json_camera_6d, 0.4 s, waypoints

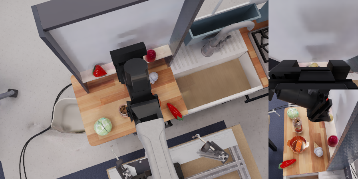R -24 -83 814, -26 -70 67, 95 -29 7, 33. Camera 966, 1 -20 -98
{"arm": {"position": [-0.024, -0.083, 0.814], "rotation": [-0.149, -0.657, -0.739, 0.954, -0.292, 0.068], "gripper": 0.033}}

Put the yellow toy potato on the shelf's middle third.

{"arm": {"position": [-0.026, -0.086, 0.827], "rotation": [-0.142, -0.649, -0.748, 0.954, -0.291, 0.072], "gripper": 0.000}}
